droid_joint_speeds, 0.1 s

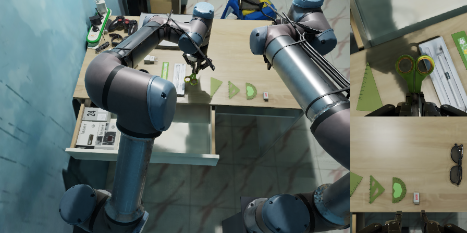R joints -80 -98 -99 -72 90 192, 550 -348 211, 0 -1 -100, -3 -100 1, 31. L joints -109 -129 -73 -74 90 3, 623 -45 78, -9 4 -100, 37 93 0, 14. Camera -84 -6 997, 45 4 -89, 5 -100 -2

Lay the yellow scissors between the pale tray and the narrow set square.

[0.00, 0.00, 0.00, 0.00, 0.00, 0.00, 0.65, 0.00, -0.09, -0.15, 0.27, -0.04, -0.44, 1.00]
